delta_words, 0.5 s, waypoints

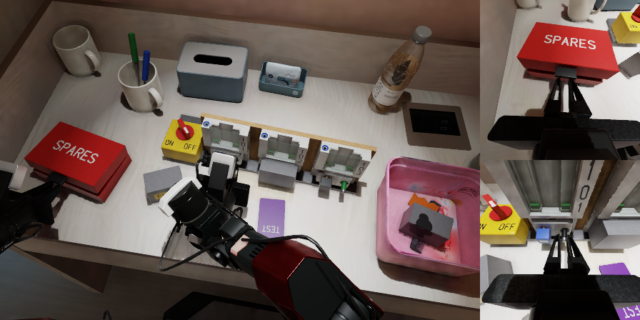R -16 650 360, 23 36 90, 97 0 -24, 10. L -371 638 311, 22 52 82, 97 -2 -25, 11. Camera 692, 0 86 51, 100 0 0

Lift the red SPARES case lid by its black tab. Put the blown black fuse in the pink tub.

R right 0 tipleft 1 close 10 L right 15 up 63 away 38 tipaway 2 tipleft 1 close 1
